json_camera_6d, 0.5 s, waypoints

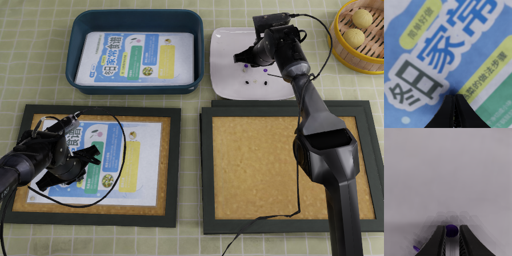R 171 -185 1008, -9 1 100, 98 -16 9, 9. L -267 110 873, 0 34 94, 81 -55 21, 0. Camera 866, 0 -41 -91
{"right": {"position": [0.171, -0.185, 1.008], "rotation": [-0.158, -0.987, -0.007, 0.983, -0.158, 0.089], "gripper": 0.009}, "left": {"position": [-0.267, 0.110, 0.873], "rotation": [-0.589, -0.759, 0.277, 0.808, -0.552, 0.206], "gripper": 0.000}}

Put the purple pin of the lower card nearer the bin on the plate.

{"right": {"position": [0.175, -0.195, 1.000], "rotation": [-0.160, -0.986, -0.044, 0.984, -0.163, 0.078], "gripper": 0.035}, "left": {"position": [-0.270, 0.111, 0.878], "rotation": [-0.598, -0.755, 0.270, 0.802, -0.564, 0.199], "gripper": 0.000}}
